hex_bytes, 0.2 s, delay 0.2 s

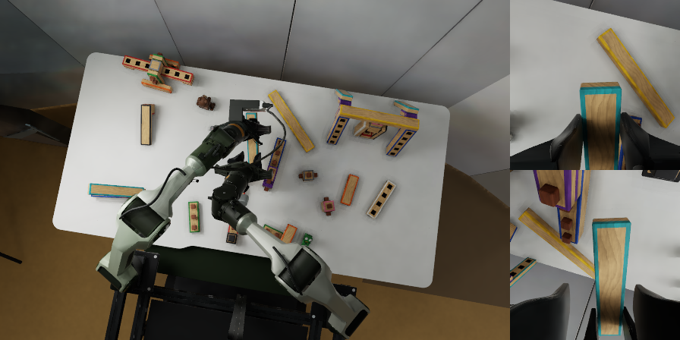R -12 1164 160, 29 75 59, -95 27 12, 46. L -11 1165 264, 31 87 39, 95 -30 -8, 31. Camera 1295, 0 99 11, 100 0 0

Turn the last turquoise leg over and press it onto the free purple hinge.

7FA8198228068037F188A800800800800800800FFF
